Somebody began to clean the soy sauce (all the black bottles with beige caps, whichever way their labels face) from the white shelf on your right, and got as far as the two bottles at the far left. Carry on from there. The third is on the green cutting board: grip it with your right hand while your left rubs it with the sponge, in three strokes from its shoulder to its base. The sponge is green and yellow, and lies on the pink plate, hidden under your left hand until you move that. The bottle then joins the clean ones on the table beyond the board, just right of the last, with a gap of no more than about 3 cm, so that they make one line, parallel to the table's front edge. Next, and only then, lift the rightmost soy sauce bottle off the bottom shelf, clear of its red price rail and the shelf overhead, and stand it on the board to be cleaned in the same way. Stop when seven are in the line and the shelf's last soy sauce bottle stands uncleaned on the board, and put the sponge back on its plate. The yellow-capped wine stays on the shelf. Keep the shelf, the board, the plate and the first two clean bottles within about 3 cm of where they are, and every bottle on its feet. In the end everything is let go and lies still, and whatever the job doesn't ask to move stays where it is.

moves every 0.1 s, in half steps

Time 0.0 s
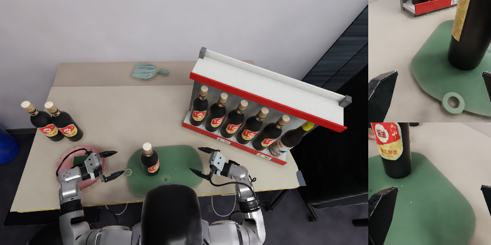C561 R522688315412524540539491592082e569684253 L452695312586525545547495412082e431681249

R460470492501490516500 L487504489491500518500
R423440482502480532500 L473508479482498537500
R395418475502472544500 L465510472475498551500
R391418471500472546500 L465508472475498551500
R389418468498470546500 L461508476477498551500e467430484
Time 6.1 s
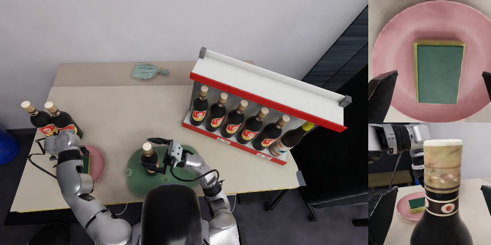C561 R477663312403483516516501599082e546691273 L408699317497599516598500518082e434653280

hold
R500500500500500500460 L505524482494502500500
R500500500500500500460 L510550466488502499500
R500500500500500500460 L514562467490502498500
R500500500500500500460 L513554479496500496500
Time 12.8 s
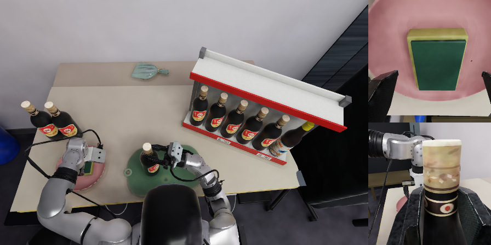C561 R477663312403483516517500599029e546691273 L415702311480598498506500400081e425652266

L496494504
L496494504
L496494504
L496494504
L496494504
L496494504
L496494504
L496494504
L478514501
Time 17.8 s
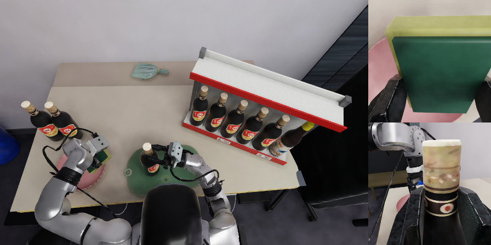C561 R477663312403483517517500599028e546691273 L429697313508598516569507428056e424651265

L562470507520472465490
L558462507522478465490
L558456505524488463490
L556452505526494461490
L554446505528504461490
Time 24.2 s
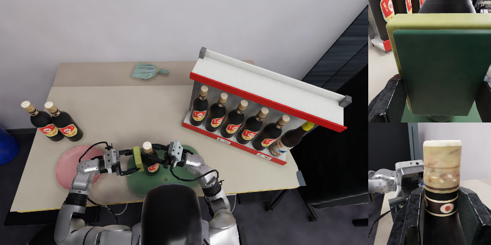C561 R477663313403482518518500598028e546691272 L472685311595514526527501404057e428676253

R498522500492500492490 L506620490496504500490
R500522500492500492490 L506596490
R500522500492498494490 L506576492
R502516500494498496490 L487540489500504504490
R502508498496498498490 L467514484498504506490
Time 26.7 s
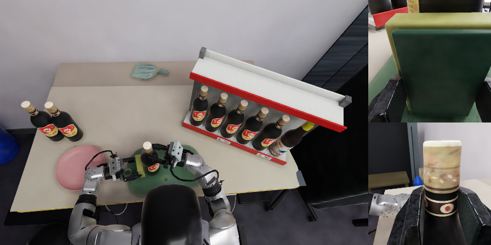C561 R477663313403482518518500598028e546691272 L471704310596515525526499403056e433683255

R500496494 L443492479498504510490
R498500494 L431484481497500512490
R498500494 L455486488498500508490
R498500496 L484492495
R498502496
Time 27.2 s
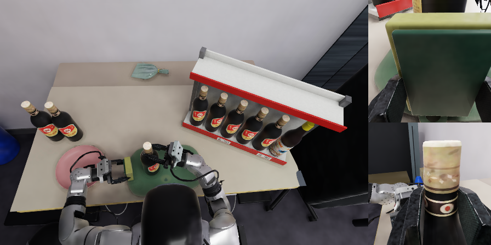C561 R477663313403482518518500598028e546691272 L461702307595521524525499403056e429678253

R498502496
R498502496
R500502496
R500502496
R498500496
R498500496
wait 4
R500500498498498500540 L474496507495496520490
R502502498498498500540 L445490513488494539490
R540500494500500500540 L427490516485492553490
R581496490502502502527 L425492516483490555490
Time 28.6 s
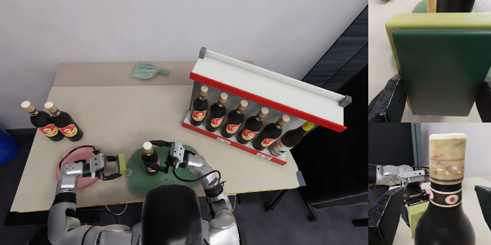C561 R481665311402485516516501599073e548691270 L452699309587543525528499404056e425670254

R608492501502518502513 L425498512481492555490
R611484514502532504505 L427502510481494555490
R615482526504548504500 L428508506483496557490
R618484534506556504500 L424512502483498559490e495450520
R622486538506560504500 L426514498483502559490e499456520
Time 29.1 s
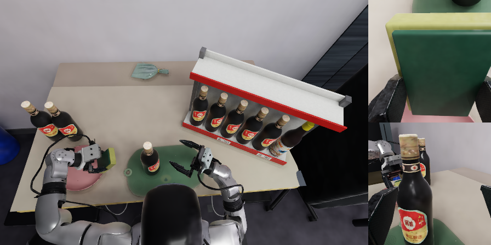C561 R505665314411484543543502590081e559692257 L438696313561576522529504404056e423659258

R624486540506562502500 L426518492481504559490
R626486538506564500500 L428522488481506559490
R628486536506564500500 L424518490483506561490
R628486534504562500500 L426514490485508561490
R631488531504562502500 L426514490485510561490
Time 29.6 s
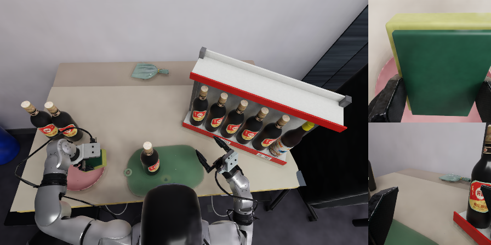C561 R532664322439483577578500562081e561692247 L425698312525596510520505402056e424654263

R631490527504564500500 L428514488485512559490
R633492525502564500500 L430514490487512559490e503484512
R637494521502566498500 L436520493487514553490e503488512
R639496517500566498500 L436528491487512551490
R640498513500566498500 L440552491490506538490
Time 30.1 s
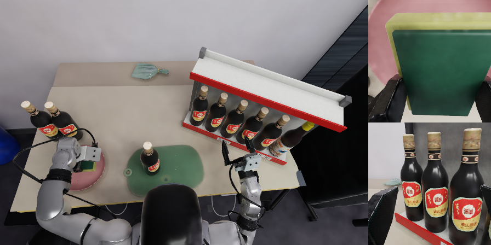C561 R559662327479481596598501521081e561692245 L413702311488599500508501400056e425653265

R640496509500566498500 L448566495495504526490
R640494507500566498500 L460566496497502514490
R640494505500566498500 L468556496498500510490
R640494503498564498500 L478532499500500508490
R640494501498566498500 L482514497500498506490
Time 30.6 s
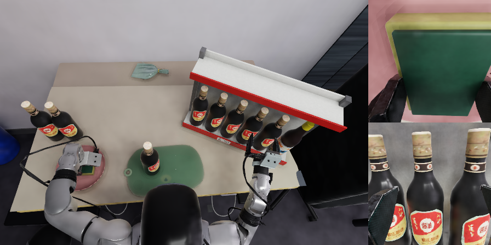C561 R587661329524481595597502476081e561692249 L409714311482598499506501400056e426658267

R596496497498544498500 L484502495500498506490
R550500495498524498500 L486502495498498506490
R520498493500510496500 L486500495
R512494495500506496500 L488500495
R510494495500506496500 L488500497
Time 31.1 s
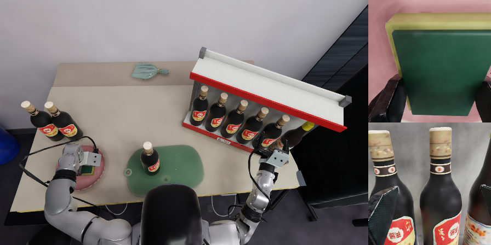C561 R595661329536483592593502464081e562691252 L408714311482598499507501400056e426658267

R510494495 L488500497
R508494494502504496500 L488500497
R508494494 L490500499
R508492494502504496500 L490500498
R510496497500506496500 L490500498
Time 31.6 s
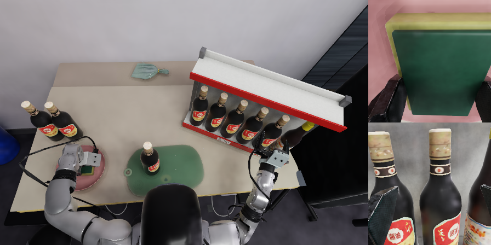C561 R595661329536482591593502464081e562691252 L408714311482598499507501400056e426658267

R510496495500506496500 L490500499
R510496495 L488500497
R508496496 L488500497
R508496496 L490500499
R508496496 L490500498
R508496496 L490500498
R508496496 L490500499
R506498496 L488500497
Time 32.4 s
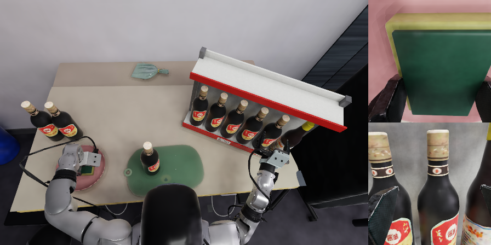C561 R595661329537481591593501463081e562691252 L408714311481598499507500400056e426658267

R504498498 L488500497
L490500498
L490500498
L490500498
L488500497
L488500497
L488500497
L490496498500500504526
L490494498500500504526
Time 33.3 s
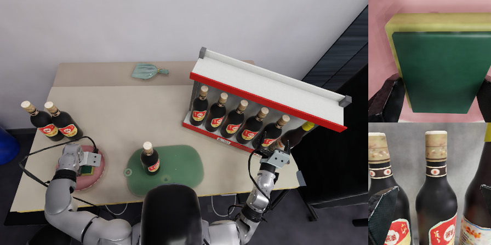C561 R596660329538481591592500462081e562691252 L408714311481598499507500400069e426657267

L494462498500498504521
L496430500
L524430505506482492500
L552450507511470481500
L574468510513458473500
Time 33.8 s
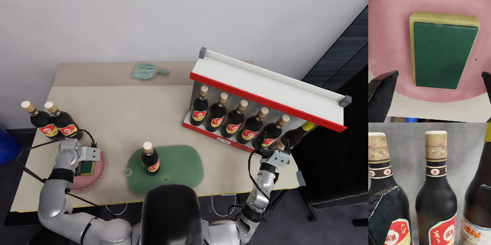C561 R596660329538481591592500462081e562691252 L412703311486599500518503402081e425653265

L580474510515452471500
L583478512516448469500
L585478512516448469500e502486502
L584478510516450467500e502486502
L582482506514454467500
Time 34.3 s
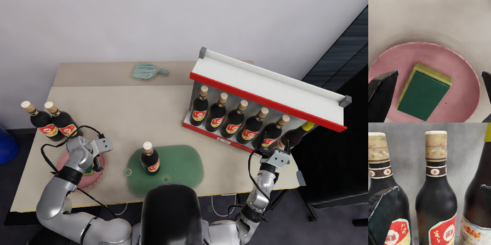C561 R596660329538481591592500462081e562691252 L430698314506599511549506413081e425651266

L572482500514460465500
L568472505520468463500
L564464505524478461500
L556456507528484459500
L552450505532492458500
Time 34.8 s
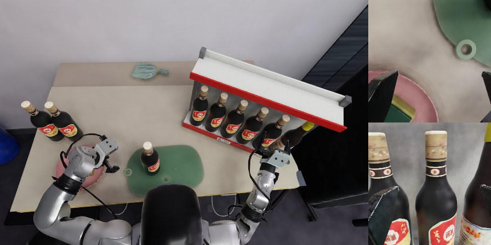C561 R596660329538481591592500462081e562691252 L445695312533591526569496428081e423654261

L550444507536496456500
L546438506540502456500
L544434508542506454500
L542432506544510452500
L538430504546510454500
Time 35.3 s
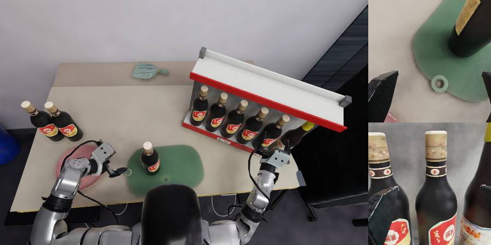C561 R596660329538481591592500462081e562691252 L455686311561565544565489425081e422662250

L532432498544512456500
L532436494544512456500
L530440492542514456500
L531444488540514456500
L529448485538514456500
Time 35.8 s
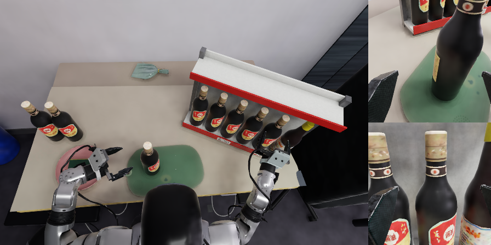C561 R596660329538481591592500462081e562691252 L463674309583524551554493416081e426674244

L529452483536514456500
L529454481536514456500
L529454481536514456500
L521472487521510471500
L512488493509506488500
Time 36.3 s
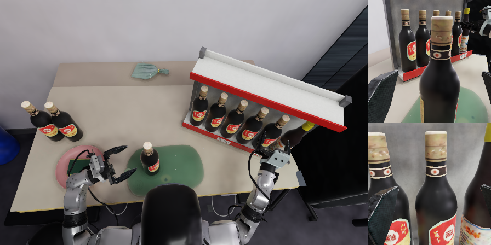C561 R596660329538481591592500462081e562691252 L468665306588487546546499411081e433685243

L506500494
L504500496
L504502496
L504502496
L504502496
L504502496
L504502496
L504502496
hold
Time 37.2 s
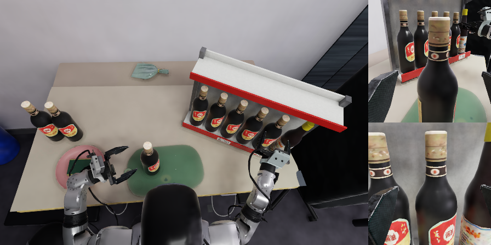C561 R596660329538481591592500462081e562691252 L468665306588487545545499411081e433685243

hold
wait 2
L527494513
L553488525
L569488531
L567496531
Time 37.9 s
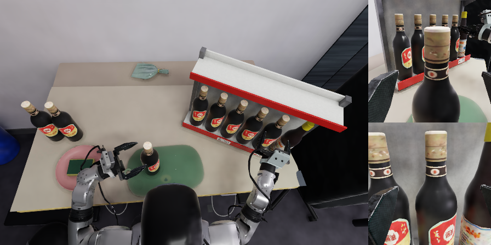C561 R596660329538481591592500462081e562691252 L477662310589485543544499410081e434686248

L555504527
L543508522
L525508515
L512504509
L502502504
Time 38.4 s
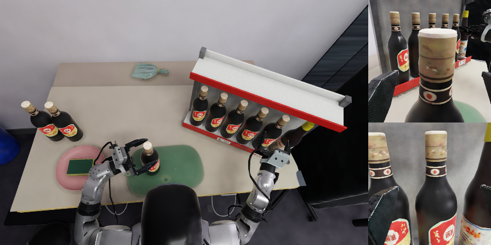C561 R596660329538481591592500462081e562691252 L484663313589486543544498410081e436687252

hold
hold
L500500504
L500500504
hold
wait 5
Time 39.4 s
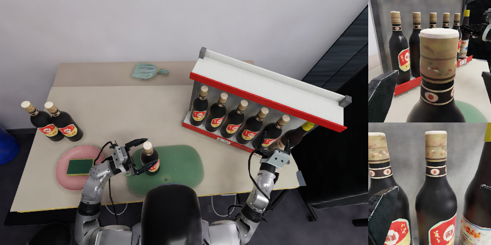C561 R596660329538481591592500462081e562691252 L484663313589487544544499410081e436687253

L500500500500500500460
L500500500500500500460
L500500500500500500460
L500500500500500500460
L500500500500500500465
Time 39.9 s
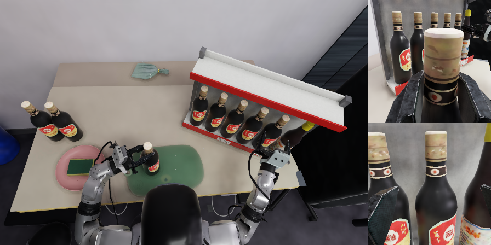C561 R596660329538481591592500462081e562691252 L484663313588487545545498411028e437687253

L500500500500500500472
L500500500500500500473
L500500500500500500473
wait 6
L502478496508502496490
L504458494514502493490
L494440498514502493490
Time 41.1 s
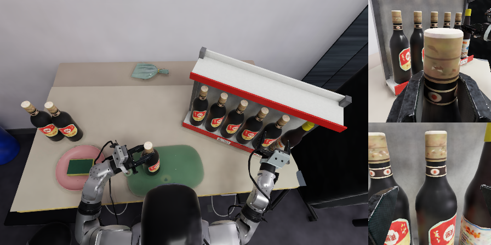C561 R596660329538481591592500462081e562691252 L484663313589488544544498410028e436687253

L486422501516502493490
L447428523516480493490
L414450546512458493490
L391468563510442495490
L387464564514440497490
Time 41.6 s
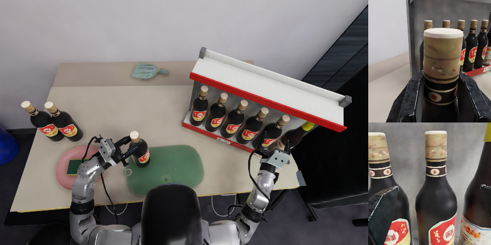C561 R596660329538481591592500462081e562691252 L471657322577487563563498423028e434684255

L385462564518438499490
L383460562518438499490
L383456560518438499490
L383452560520438499490
L385448558522438501490
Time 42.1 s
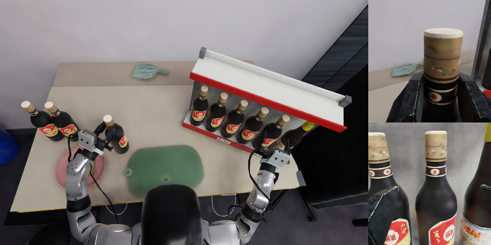C561 R596660329538481591592500462081e562691252 L446657336540487591591498459028e434684257

L383448558520438503490
L385446556520438503490
L387448554520438503490
L391450553520440505490
L393448551520442505490
